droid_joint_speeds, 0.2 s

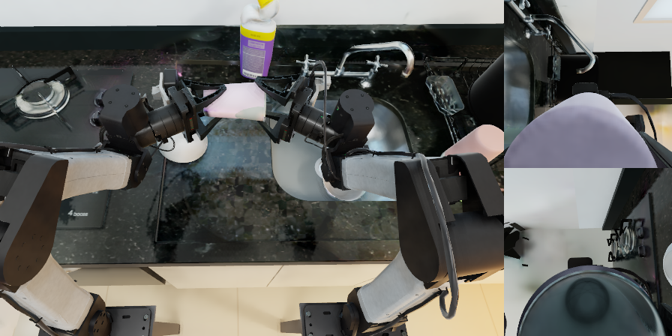R joints 8 101 42 59 -52 90, 402 -61 370, 50 87 0, -1 1 -100, 97. L joints -14 103 44 58 47 -90, 400 21 364, 48 -88 -2, 2 -1 100, 66. Camera -5 -8 870, 45 -6 -89, -2 -100 5

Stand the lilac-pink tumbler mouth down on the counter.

[-0.27, -0.19, -0.08, -0.37, -0.28, -0.23, 0.00, 0.00, 0.00, 0.00, 0.00, 0.00, 0.00, 0.41]
